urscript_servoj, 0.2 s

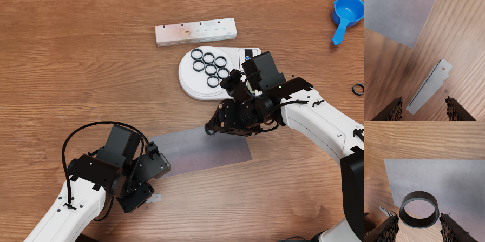R joints 23 99 60 -34 -37 24, 291 -25 80, -2 62 -78, 4 -78 -62, 30. L joints -22 66 32 -48 12 31, 155 149 63, 5 -24 -97, -82 -57 10, 35. Camera 21 46 901, 33 1 -94, -2 -100 -1
servoj([0.3927, 1.7363, 1.0494, -0.5993, -0.6429, 0.4131]) # right
rq_move(167) # right
servoj([-0.3854, 1.1560, 0.5634, -0.8465, 0.2049, 0.5473]) # left
rq_move(155) # left

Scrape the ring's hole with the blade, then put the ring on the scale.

servoj([0.3693, 1.6835, 1.0065, -0.5060, -0.8234, 0.4956]) # right
rq_move(255) # right
servoj([-0.4579, 1.1983, 0.6111, -0.9135, 0.0881, 0.8313]) # left
rq_move(138) # left
